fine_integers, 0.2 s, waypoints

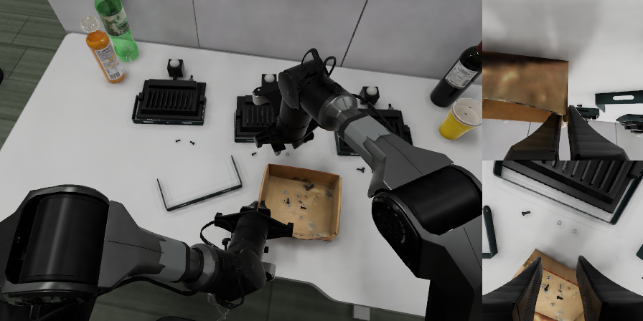R 376 -52 87, 6 3 -100, 52 -85 1, 35. L 240 -20 50, 73 -4 -68, -2 100 -8, 6. Camera 13 -28 705, 45 9 -89, 19 -98 0
37642,-5241,8667,-30126,-8450,-968,3523,24048,-1974,5032,-602,23214,-874,615

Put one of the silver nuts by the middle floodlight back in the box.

39908,-3863,5134,-30090,-8878,-740,3550,24046,-1968,5034,-592,23194,-856,328
